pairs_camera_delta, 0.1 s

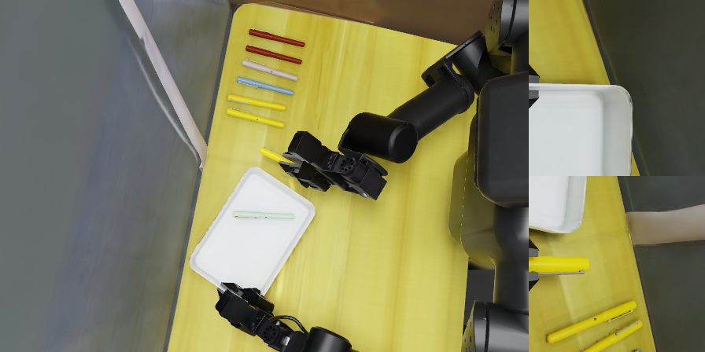R 53 -31 1128, -61 -15 78, 44 -88 17, 12. L -83 251 1130, -57 -28 77, 56 -82 12, 5. Camera 1194, 0 -18 -98

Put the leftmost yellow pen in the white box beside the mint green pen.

R: position x=-17 y=+32 z=-10 rotation rx=+0.1 ry=-0.9 rz=-4.9 grip=-12 | L: position x=+0 y=+0 z=+0 rotation rx=+0.1 ry=-0.1 rz=+0.0 grip=-5
